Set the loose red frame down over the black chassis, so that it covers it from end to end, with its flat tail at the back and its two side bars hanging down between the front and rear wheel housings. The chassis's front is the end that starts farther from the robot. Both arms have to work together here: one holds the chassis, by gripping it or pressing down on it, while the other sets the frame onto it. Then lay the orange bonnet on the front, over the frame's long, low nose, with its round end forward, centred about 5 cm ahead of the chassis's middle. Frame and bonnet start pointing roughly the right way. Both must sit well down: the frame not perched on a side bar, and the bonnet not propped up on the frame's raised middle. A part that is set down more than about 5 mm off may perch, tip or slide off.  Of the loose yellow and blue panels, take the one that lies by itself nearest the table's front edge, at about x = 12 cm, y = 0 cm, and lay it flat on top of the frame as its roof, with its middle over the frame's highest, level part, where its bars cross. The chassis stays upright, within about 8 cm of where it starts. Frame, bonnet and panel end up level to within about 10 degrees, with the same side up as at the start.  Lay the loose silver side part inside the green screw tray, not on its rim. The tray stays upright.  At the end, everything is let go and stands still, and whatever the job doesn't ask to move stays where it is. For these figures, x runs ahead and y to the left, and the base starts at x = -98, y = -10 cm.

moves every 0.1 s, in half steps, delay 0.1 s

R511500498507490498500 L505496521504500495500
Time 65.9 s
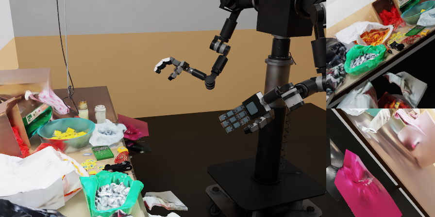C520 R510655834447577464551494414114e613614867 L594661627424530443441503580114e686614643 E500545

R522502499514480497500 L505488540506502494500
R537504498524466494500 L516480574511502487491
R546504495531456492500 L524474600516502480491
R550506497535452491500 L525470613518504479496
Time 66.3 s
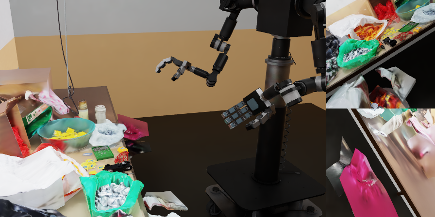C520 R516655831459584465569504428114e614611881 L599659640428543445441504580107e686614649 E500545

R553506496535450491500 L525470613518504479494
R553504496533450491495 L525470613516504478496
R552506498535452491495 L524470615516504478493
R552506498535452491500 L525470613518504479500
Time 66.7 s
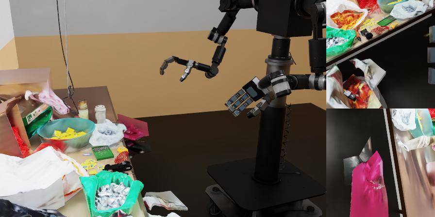C520 R527655829476594475590512459111e611600904 L606654664437562453443504582094e683614661 E500545

R550506497533452491500 L525472613518504479494
R550506497535452491500 L525472613518504479490
R550506497534452493500 L525472613518504479500
R550506497532452493496 L525472613518502479495e495486554
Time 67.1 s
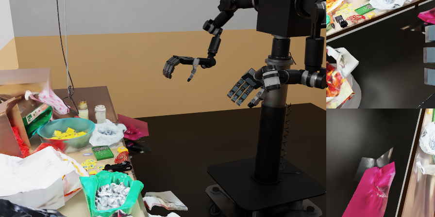C520 R538657827488599492599512496110e602585919 L613649688449578464445503583082e680612674 E500545

R549506499532452493500 L525472613518502479494e501486549
R549504501531456496500 L522474604517504483496
R548504502528458499500 L520474597515504482495
R563506502524450504496 L513482569511502487500
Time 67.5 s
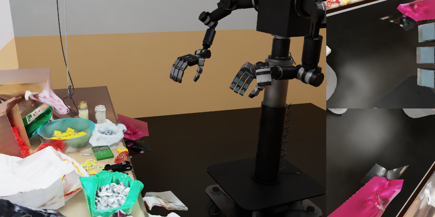C520 R550657825492599509595505531105e594573925 L619644710462589475447502585071e681610683 E500545

R575506504523442508495 L506488543506500494500e505498504
R582506508518442515500 L500494517e505506485
R581506510512444519500 L496496505
R588508510510444519494 L494496500
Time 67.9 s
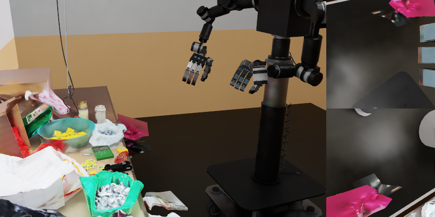C520 R568659825479597515574506567099e590566927 L620643716465591477447501585070e681609685 E500545

R586506510510444520494 L494496500
R586506508508444518496 L494496500
R588506509508444518495e506498502 L494498498e499504485
R586506508508446520500e508502501 L496498499e502506482
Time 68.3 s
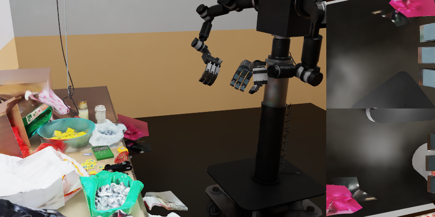C520 R585659825461592507539510591088e588564927 L620643716465591477447501585070e681609685 E500545

R592508510510444519500
R592508510510444519494
R585508507508444520493
R583508506507446517500
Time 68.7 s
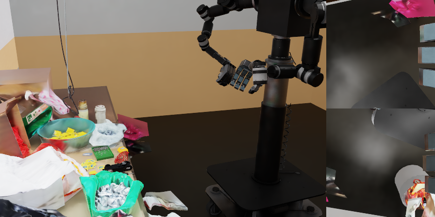C520 R606660826450586495499506600080e588566926 L620643716465591477447501585070e682610683 E500545

R579506505507448517500
R556504503506464513496
R533504503503476510500e513522492
R514502503501488504500e515514499 Le502504488
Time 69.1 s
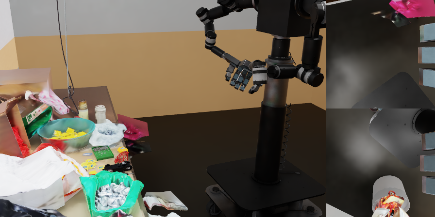C520 R617660825444581482471501596074e588571924 L620643715464591477447501585070e682610683 E500545

R510502508 Le502504488
R502502507
R501502504
R501502504
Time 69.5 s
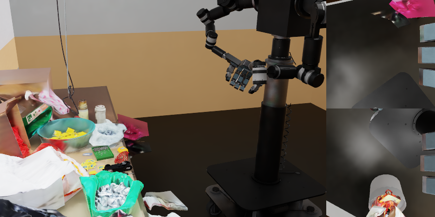C520 R619661826445582481469501595073e589573923 L620643715464591477447501585070e682611682 E500545

R499502504
R501502504
R501516503e500512500 L500514500e501514498
R500528500e500528500 L500528500e500528500
R500536500e500536500 L500536500e500536500
R500536500e500536500 L500536500e500536500
R499536502e500536500 L500536500e500536500
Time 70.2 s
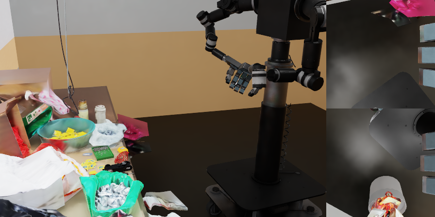C520 R620667827446582481469501595073e589578923 L620648716464591477447500585070e682616682 E500545

R499536502e502536501 L500536500e498536499
R500536500e500536500 L500536500e499536497
R500536500e500536500 L500536500e499536497
R500536500e500536500 L500536500e498536499
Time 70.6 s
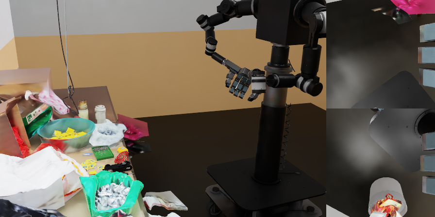C520 R620674827446582481469501595073e589585923 L620656715464591477447500585070e682623682 E500545

R500536500e500536500 L500536500e500536500
R499538502e500536500 L500536500e500536500
R499538502e500536500 L500536500e498536499
R500536500e500536500 L500536500e500536500
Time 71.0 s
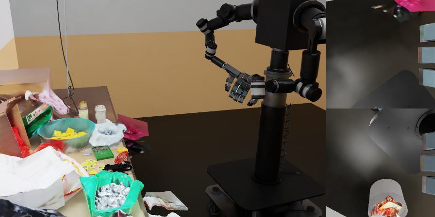C520 R620681827446582481469501595073e589592923 L620663715464591477447500585070e682630681 E500545

R500536500e500536500 L500536500e500536500
R500536500e500536500 L500536500e500536500
R500536500e500536500 L500536500e500536500
R500536500e500536500 L499536502e500536500
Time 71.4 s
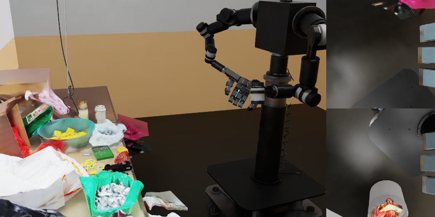C520 R620688827446582481469501595073e589599923 L620670715464591477447500585070e682637681 E500545

R500536500e500536500 L499536502e498536499
R499536502e500536500 L500536500e500536500
R500536500e500536500 L500536500e500536500
R500536500e500536500 L500536500e500536500
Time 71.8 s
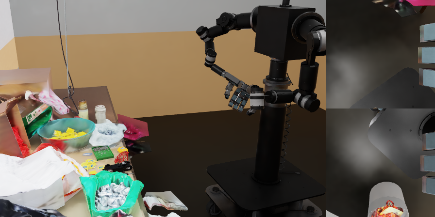C520 R620695827446582481469501595073e589606923 L620677716464591477447500585070e682644681 E500545

R500536500e500536500 L500536500e500536500
R500536500e502536501 L500536500e500536500
R500536500e502536501 L500536500e498536499
R500536500e500536500 L500536500e500536500
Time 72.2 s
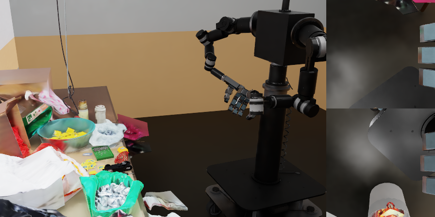C520 R619702826445581481469501595073e589613923 L620684716464591477447500585070e682651681 E500545

R499536502e500534500 L500536500e500536500
R500536500e500536500 L500536500e500536500
R500538500e500536500 L500536500e500536500
R500538500e500536500 L500536500e500536500
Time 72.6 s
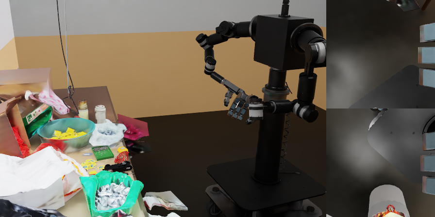C520 R620709827446582482469501595073e589619923 L620691716464591477447500585070e682657681 E500545

R502524501e500522500 L500524500e500524500
R500512500e500510500 L500512500e498512499
R499506502e500506500 L500506500e497506501
R499506502e501506503 L500506500e497508501
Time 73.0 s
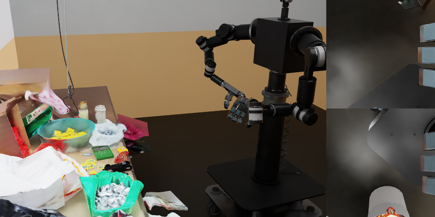C520 R619712827445582482469501595073e589623923 L620694716464591477447500585070e682661681 E500545

R500506500e499508502 L500506500e497510501
R500506500e499508502 L500506500e496512501
R502506501e499508502 L500506500e498510499
R500506500e500506500 L500504500e498506499
